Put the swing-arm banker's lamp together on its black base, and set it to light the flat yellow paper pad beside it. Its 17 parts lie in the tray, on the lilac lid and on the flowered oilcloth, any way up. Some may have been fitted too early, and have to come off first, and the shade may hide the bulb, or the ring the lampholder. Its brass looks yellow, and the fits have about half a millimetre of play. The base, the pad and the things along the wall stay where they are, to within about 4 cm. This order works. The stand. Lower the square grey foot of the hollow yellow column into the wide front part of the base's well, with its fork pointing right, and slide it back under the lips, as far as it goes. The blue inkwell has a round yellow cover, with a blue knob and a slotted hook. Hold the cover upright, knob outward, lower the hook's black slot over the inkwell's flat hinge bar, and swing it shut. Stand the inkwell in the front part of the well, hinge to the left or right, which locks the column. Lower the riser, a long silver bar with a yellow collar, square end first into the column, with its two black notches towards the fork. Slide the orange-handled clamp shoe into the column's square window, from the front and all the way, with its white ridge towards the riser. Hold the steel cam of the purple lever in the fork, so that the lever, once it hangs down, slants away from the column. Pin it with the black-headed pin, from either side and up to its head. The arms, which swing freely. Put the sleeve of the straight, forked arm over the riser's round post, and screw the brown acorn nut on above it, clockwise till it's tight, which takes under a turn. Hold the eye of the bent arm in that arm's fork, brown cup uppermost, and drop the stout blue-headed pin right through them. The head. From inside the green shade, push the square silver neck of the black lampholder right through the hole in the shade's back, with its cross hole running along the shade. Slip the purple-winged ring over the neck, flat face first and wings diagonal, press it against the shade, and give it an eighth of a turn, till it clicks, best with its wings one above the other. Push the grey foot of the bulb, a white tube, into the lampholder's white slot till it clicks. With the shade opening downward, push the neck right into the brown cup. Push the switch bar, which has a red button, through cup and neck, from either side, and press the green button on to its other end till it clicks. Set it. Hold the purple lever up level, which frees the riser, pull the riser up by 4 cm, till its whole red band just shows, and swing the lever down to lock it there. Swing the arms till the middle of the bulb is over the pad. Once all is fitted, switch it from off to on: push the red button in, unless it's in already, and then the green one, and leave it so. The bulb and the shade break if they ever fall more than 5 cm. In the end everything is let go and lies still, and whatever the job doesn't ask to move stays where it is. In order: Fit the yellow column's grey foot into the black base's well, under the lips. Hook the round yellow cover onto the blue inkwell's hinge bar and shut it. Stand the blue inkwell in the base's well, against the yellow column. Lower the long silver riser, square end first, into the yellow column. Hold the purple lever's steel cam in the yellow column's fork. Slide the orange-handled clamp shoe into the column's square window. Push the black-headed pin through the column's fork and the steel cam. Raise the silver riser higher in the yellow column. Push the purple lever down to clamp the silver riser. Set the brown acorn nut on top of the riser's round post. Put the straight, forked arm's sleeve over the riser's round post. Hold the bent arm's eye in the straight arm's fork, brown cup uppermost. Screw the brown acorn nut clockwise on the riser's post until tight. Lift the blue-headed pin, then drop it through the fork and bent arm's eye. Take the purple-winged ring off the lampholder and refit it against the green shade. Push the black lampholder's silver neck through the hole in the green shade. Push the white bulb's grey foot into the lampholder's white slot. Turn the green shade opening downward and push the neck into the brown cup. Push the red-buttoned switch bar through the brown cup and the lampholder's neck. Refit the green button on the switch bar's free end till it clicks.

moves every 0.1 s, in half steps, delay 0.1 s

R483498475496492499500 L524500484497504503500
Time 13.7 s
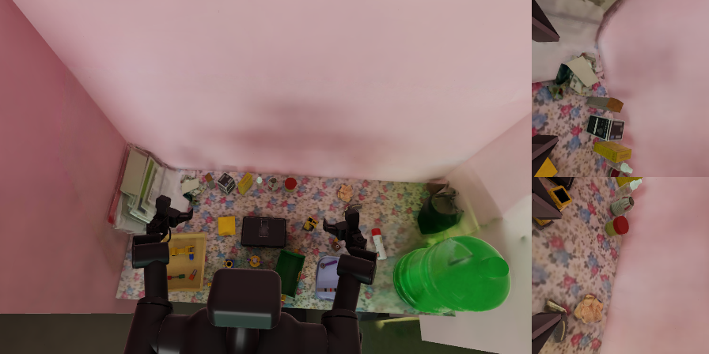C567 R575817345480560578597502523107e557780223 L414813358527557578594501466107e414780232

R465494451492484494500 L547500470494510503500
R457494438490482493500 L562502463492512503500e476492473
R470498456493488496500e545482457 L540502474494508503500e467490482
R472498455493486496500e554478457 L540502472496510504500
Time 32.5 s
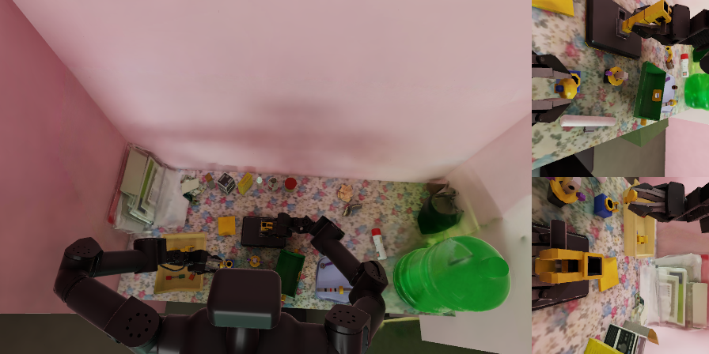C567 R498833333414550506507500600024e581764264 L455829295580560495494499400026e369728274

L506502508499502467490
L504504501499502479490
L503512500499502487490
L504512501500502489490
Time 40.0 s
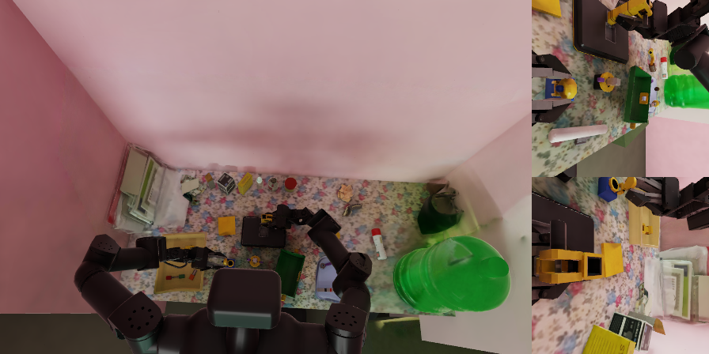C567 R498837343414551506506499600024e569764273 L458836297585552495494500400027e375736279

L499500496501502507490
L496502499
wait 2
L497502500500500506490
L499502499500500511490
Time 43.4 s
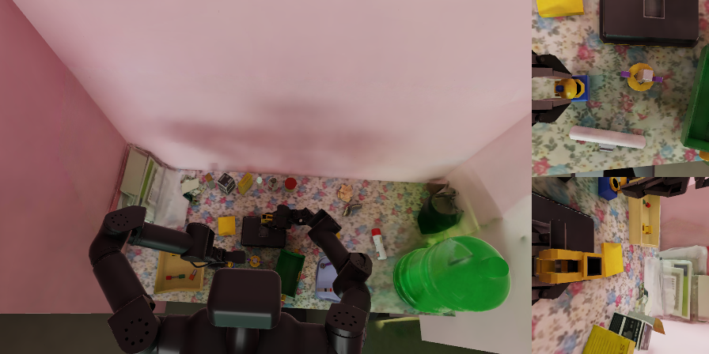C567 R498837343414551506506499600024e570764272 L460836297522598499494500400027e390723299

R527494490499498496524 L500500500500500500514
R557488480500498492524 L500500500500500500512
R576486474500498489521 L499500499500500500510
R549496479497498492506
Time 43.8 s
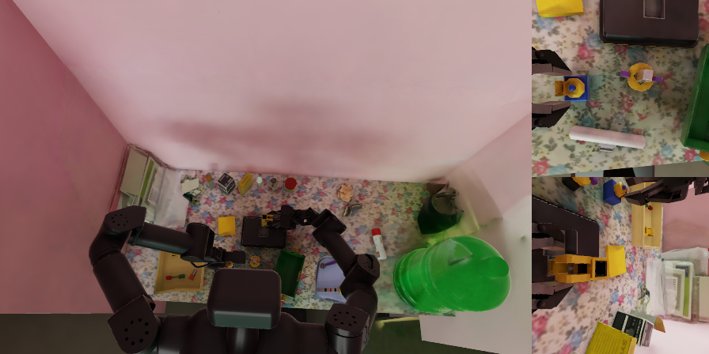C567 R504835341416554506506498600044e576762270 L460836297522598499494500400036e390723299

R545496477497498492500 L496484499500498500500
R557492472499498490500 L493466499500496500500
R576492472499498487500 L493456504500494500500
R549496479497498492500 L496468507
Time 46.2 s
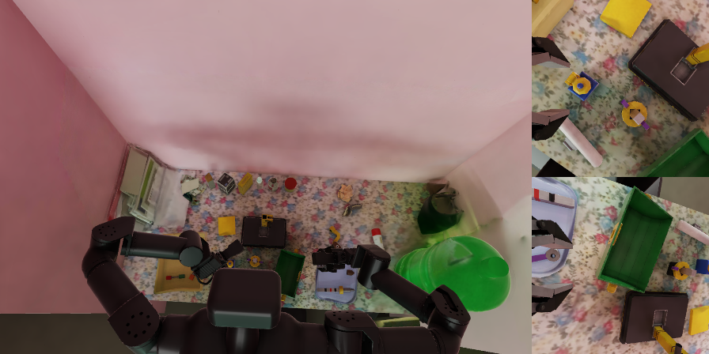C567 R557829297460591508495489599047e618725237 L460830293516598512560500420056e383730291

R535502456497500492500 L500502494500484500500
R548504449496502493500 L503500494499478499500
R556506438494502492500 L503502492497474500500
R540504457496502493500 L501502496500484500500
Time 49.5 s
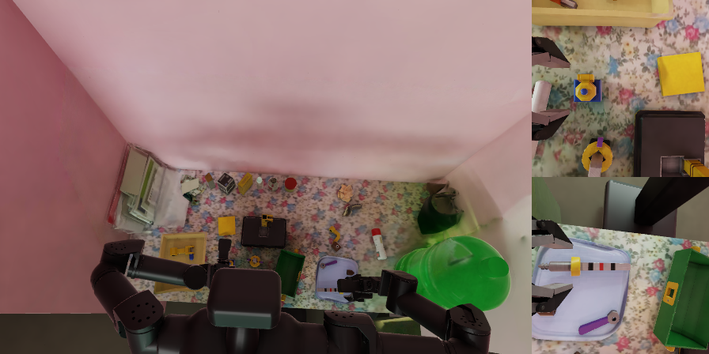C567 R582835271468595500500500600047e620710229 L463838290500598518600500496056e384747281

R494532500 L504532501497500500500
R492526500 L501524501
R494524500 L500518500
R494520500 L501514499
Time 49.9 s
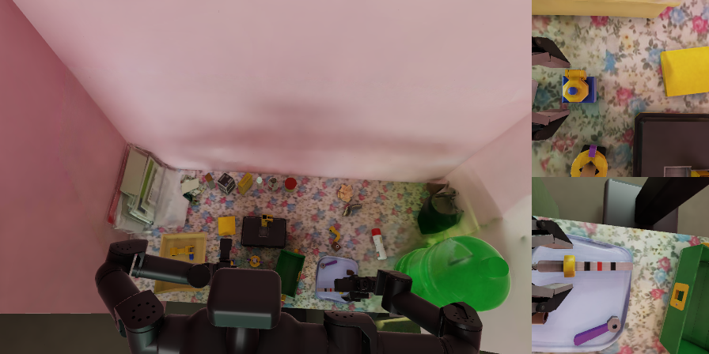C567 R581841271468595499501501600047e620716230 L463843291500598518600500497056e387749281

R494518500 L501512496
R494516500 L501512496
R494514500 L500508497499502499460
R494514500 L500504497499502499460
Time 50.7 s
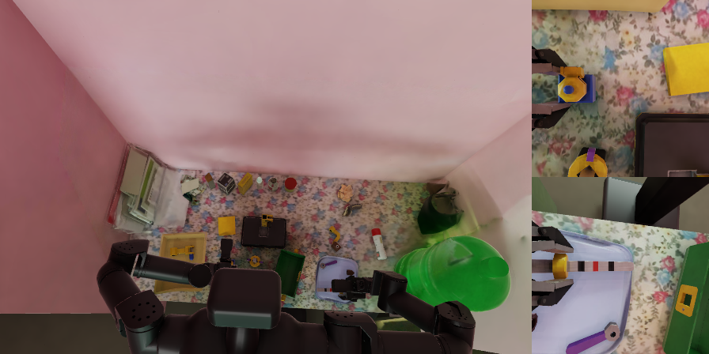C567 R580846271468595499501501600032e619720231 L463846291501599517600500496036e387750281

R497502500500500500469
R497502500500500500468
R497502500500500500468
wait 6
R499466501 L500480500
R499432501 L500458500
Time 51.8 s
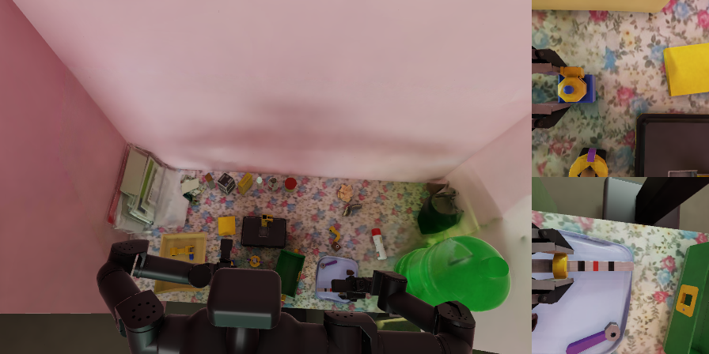C567 R580845270468595499501502600032e619719231 L463845291500599517600500496036e387750281

R494420517510490499490 L513448516
R486426528518480499490 L526450528
R480450531521478501490 L543468545
R483470528521480501490 L555486552
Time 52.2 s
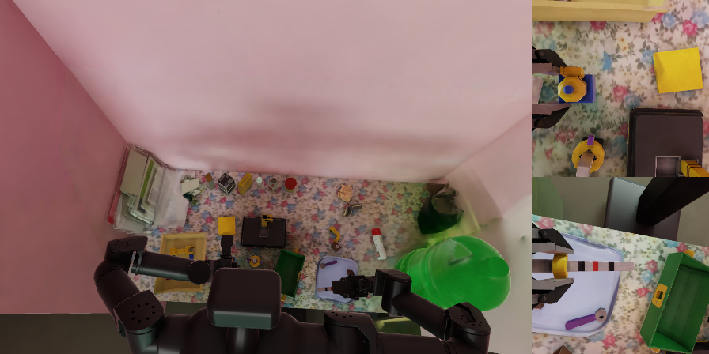C567 R578832273469595503492495600032e621709229 L465837293500599516600501497036e387747284

R484480524517482500490 L557496556
R483482525517482500490 L557496556503504500490e554494542
R482482527520480500490 L557496556e555492544
R482484524520480500490 L555494558
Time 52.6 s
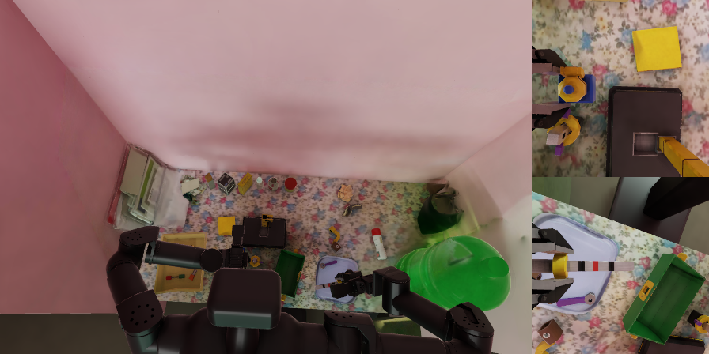C567 R574828278468594511476480595032e621707229 L477836304500599517600501495036e398747291

R483484525518480501490 L555496558
R483486525518480501490 L558496558
R486486525517482500490 L558496555503502497490
R483486525517482500490 L557496554
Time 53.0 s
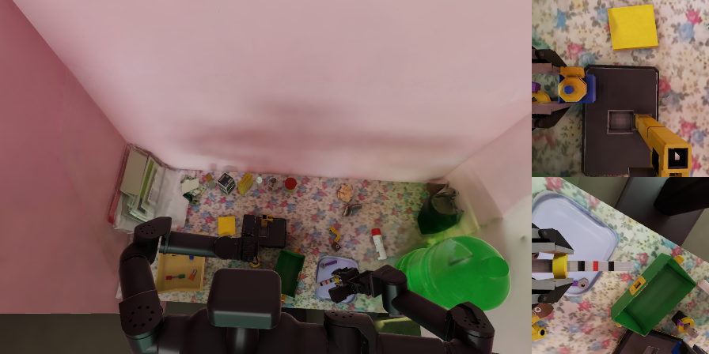C567 R571826281466593517464470588032e621707229 L486836314500599517600501495036e407747297

R479484527520480500490 L555496555
R477484525518482501490 L557494554e562486525
R475482528521478501490 L547508544e557492517
R473480533527472501490 L534522534
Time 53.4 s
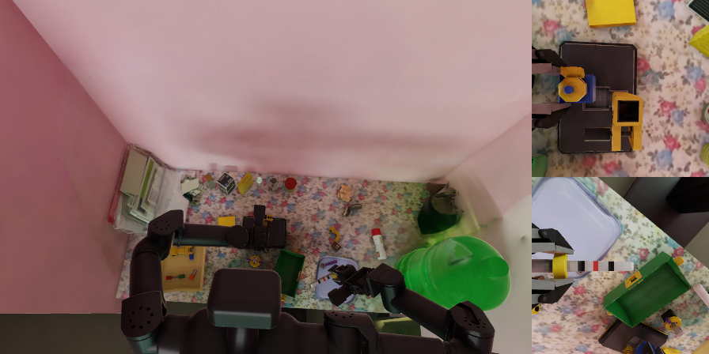C567 R568823286464590525450458576032e621707229 L497837325501598518600499494036e418746301

R470478535527470501490 L517520514
R473480535525472500490 L507508501
R473478538527472501490
R475480537527472501490
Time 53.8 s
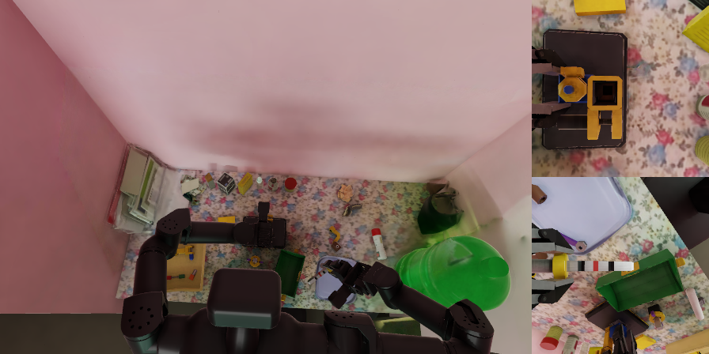C567 R562819292457584533436446554032e621708230 L499839327501598518600500494036e423746301

R475480537527472501490
R475480537525472500490
R475478537527472499490
R473478538528470500490
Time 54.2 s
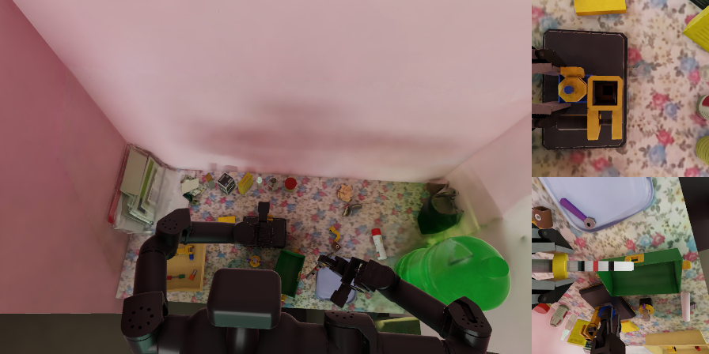C567 R557816298451578538428439532032e620710231 L499839327501598518600500494036e423746301

R473478535527470501490
R475478537527472501490 Le496510493
R476478538527472501490 Le496510493
R475478537525472500490
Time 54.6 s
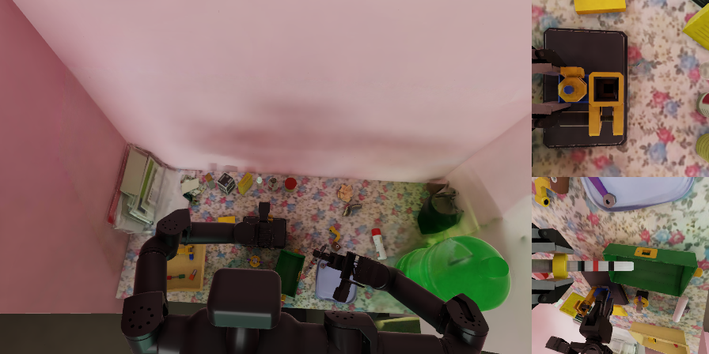C567 R552812304442571540424435504032e620713232 L499839326501598518600500494036e423747301

R476478538527472499490 L496500501
R473478538528472500490 L497498503
R475478537527472501490
R473478535527472501490
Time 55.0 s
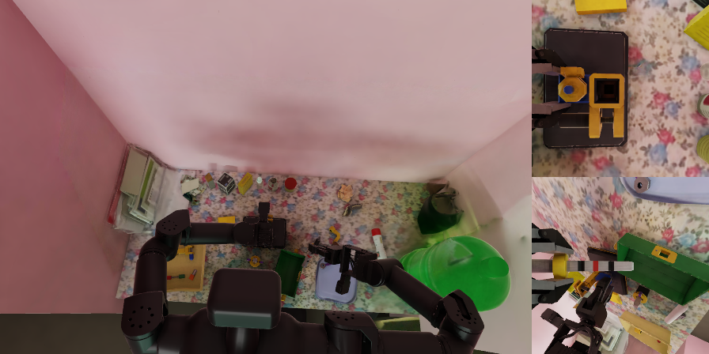C567 R546808310433563539426438472032e619718235 L499839326501598518600500494036e422747300

R475478537527472501490
R475478537525472500490
R476476538527472499490
R473474538528472500490
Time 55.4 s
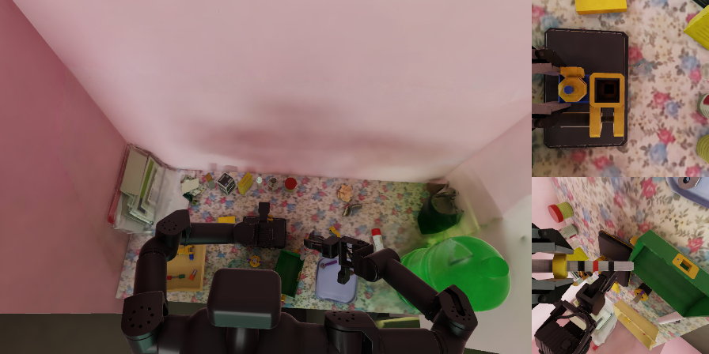C567 R542805316426557536434445449032e618722238 L499839326501598518600500494036e422747300

R475476537527472501490
R475476537527472501490
R475476540527472501490
R473476538527472501490 Le497508494
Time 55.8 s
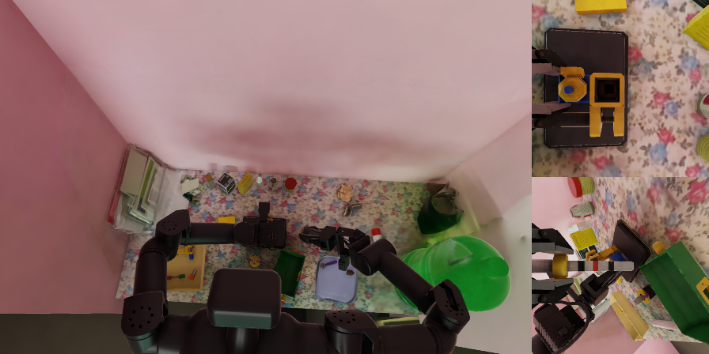C567 R537801321419551529447457427032e617727242 L499839326501598518600500494036e422748300

R473476538528472500490 Le496510493
R475476537528472500490 L499504496
R475476537527472501490 L497504497
R475476537527472501490
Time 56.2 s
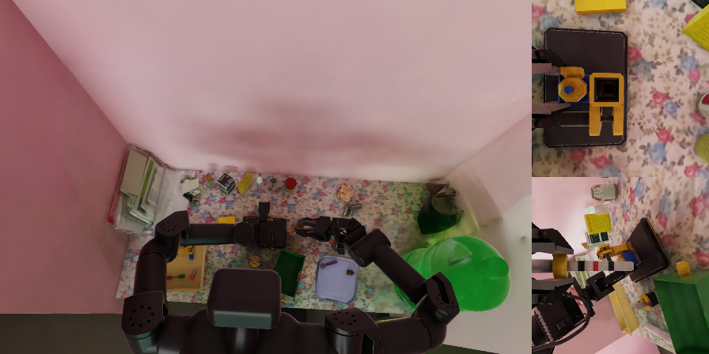C567 R532798327414546520465473411032e614733248 L499839327501598518600500494036e422749300

R476478535524474501490
R480482528520480500490
R484484524517484500490
R490490516510490501490
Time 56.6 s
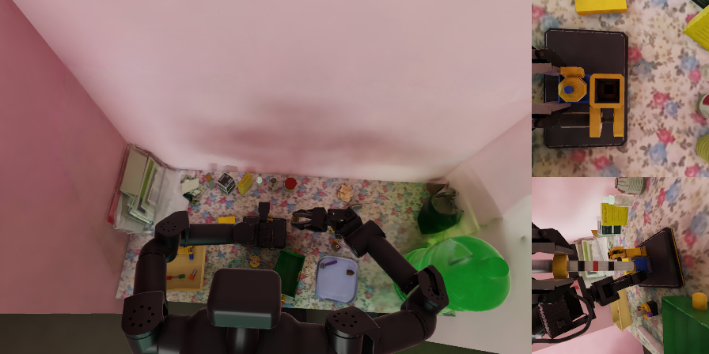C567 R528794333411544512481488403032e610737253 L499839326501598518600500494036e422749300

R492492514507492501490
R492492511508490500490
R490488516510490501490
R492490514508492500490
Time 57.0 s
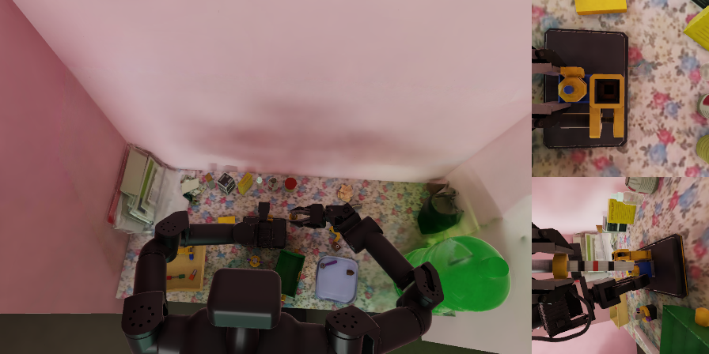C567 R526793335410543508488494401032e608738256 L499839326501598518600500494036e422749299

R492490514508492500490
R492490511508490500490
R496494510506494500490
R497496506
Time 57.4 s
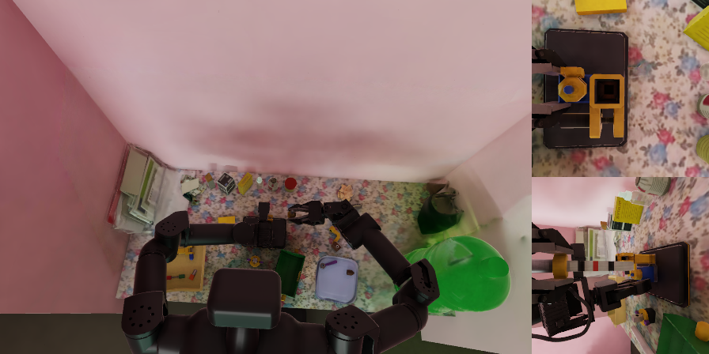C567 R524792337410543505494499400032e606740259 L499839326501598518600500494036e422749299

R499496504
R499496504
R500496503
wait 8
L500502500500502500490
L501506501
L500506503
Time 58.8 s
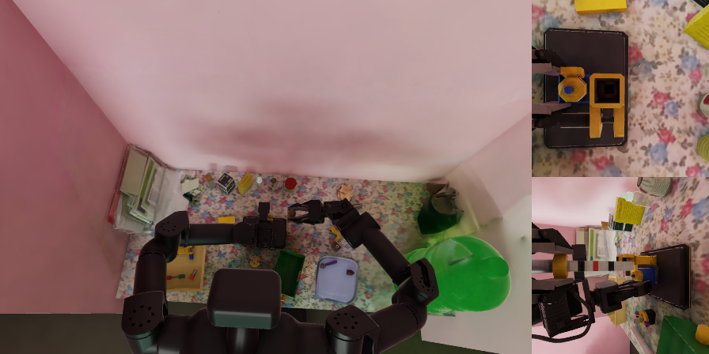C567 R524792337410543505495500400032e606740259 L499840327501598518600500494036e422749299

L503506500503502500490
L503506497
L503506497
L504506499
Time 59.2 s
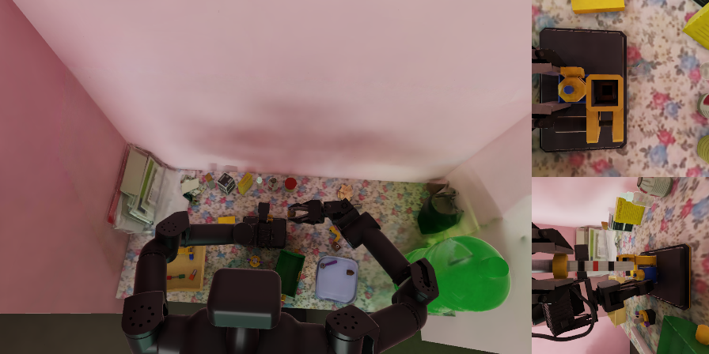C567 R524792337410543505495500400032e606740259 L499841327501598519600500493036e422749299

L503506500
L501510499
L501512499
L500512500
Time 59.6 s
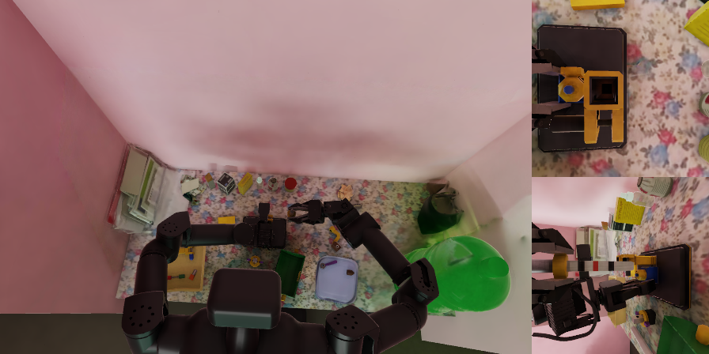C567 R524792337410543505495500400032e606740259 L499842327502598519600499493036e423749299

L500510500
L500506500
hold
hold
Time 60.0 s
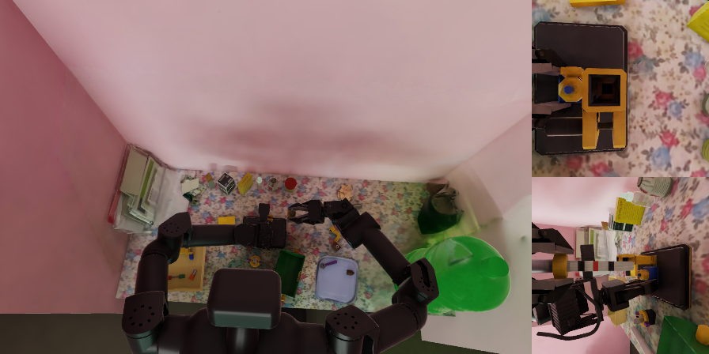C567 R524792337410543505495500400032e606740259 L499844327502598519600499493036e424750299

hold
L500500500500500500514
R499500501 L500500500500500500514
L500474489500500500513
L499446479500500500505
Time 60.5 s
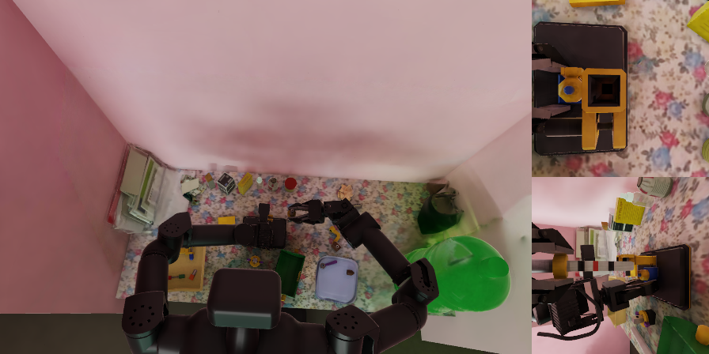C567 R524792337410543505494500400032e606740259 L499843326501598519600500493048e421749299

L486436472503506497500
L470442470507512496500
L473464479506510497500
R472498506 L466478477507512499500
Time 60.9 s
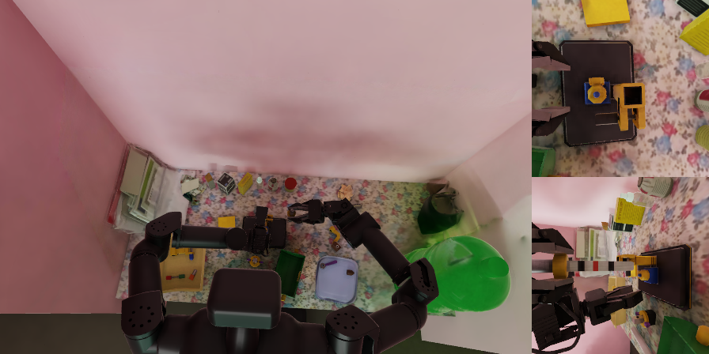C567 R524792337410543505495500400032e606740260 L496833321504598522599499488049e414747299

R442494513 L452480472511518497500
R422490513501500501490 L441482463511522497500
R452492506 L462490476504512499500
R453494504 L463488477504512499487
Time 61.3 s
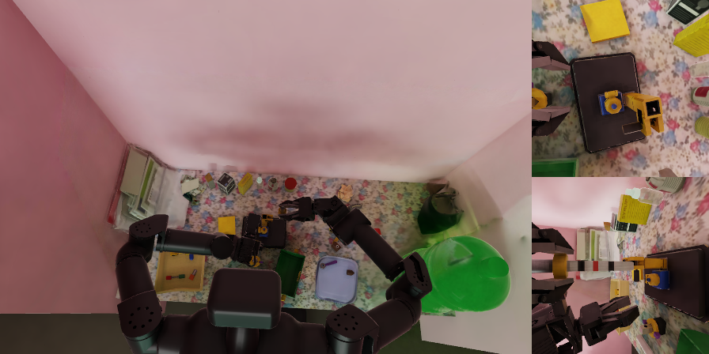C567 R514791340410542506494500400032e603742264 L487829316508596528597499476049e402744297

R443496511 L456482473511518497487
R429490509500498503490 L445484468511520497490
R451494507 L463490475506514497500e459476487
R472502506 L467490482504510499500e467478490
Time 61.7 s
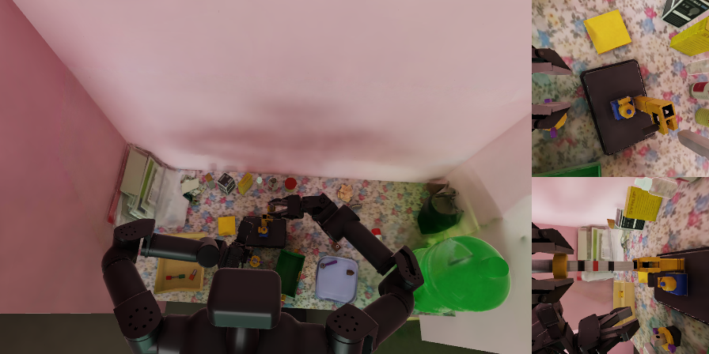C567 R504790341409542506494499400032e599744268 L479827310514594533593499464037e393740293

R484510504 L472486486507510499500
R489512503 L472490483506510500500
R490510501 L479492484503508500500
R492508500 L482494487501506499500
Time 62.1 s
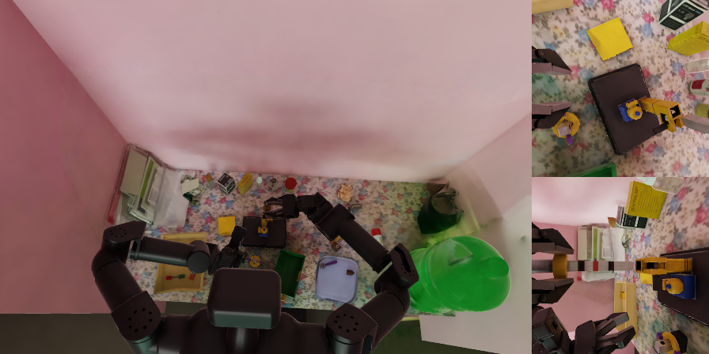C567 R500791342409542505494499400032e596745270 L474825307517592535591500458037e387737291

R492508500 L486494492503506497500
R494508500 L486494492503506500500
R494508500 L486494492
R494506500 L487494493503504500500
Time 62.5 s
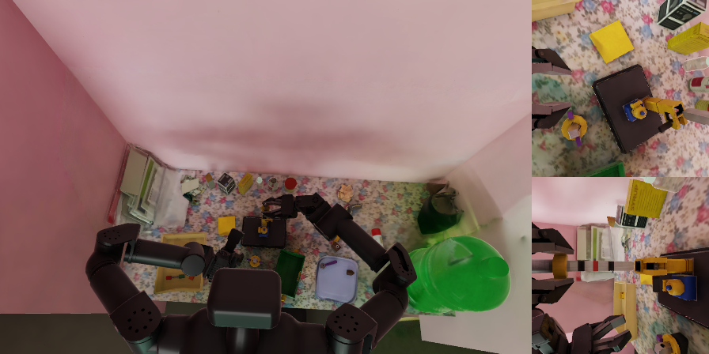C567 R499792343409542505494499400032e595746270 L471824306519591536589500454037e384735289

R494506500 L490496493
R497506500 L494498494
R500504500 L497498497
L500498497
